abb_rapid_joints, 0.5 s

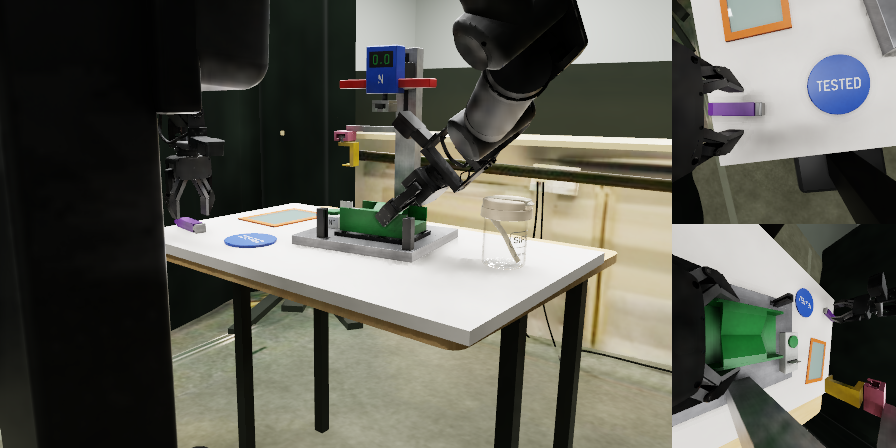R joints -24 -40 58 -85 -5 2 53, 331 -70 55, -12 71 -70, 99 17 0, 92. L joints 2 79 -59 -128 -20 42 -39, 158 332 39, -1 0 -100, -99 16 1, 60. Camera -553 -718 276, 73 65 -21, 67 -75 0
T_ROB_R: MoveAbsJ [-24.4,-40.1,57.7,-84.7,-5.0,1.9,52.6], vmax, fine, tool0;
T_ROB_R: g_MoveTo 92.0;
T_ROB_L: MoveAbsJ [2.3,79.0,-58.6,-128.4,-19.6,42.2,-39.2], vmax, fine, tool0;
T_ROB_L: g_MoveTo 60.3;

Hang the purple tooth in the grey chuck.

T_ROB_R: MoveAbsJ [-24.3,-39.8,57.9,-83.6,-4.7,1.2,52.3], vmax, fine, tool0;
T_ROB_R: g_MoveTo 77.6;
T_ROB_L: MoveAbsJ [2.0,76.1,-59.3,-124.3,-21.1,40.8,-38.7], vmax, fine, tool0;
T_ROB_L: g_MoveTo 56.0;
